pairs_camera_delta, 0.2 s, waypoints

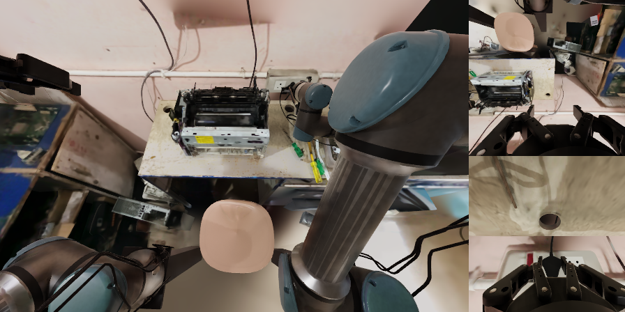R 274 -318 791, 3 -44 90, -100 -2 3, 46. L -356 -132 333, 1 -3 100, -100 -2 1, 88. Camera 651, -1 -44 -90

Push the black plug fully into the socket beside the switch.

R: position x=+0 y=+0 z=+0 grip=-34
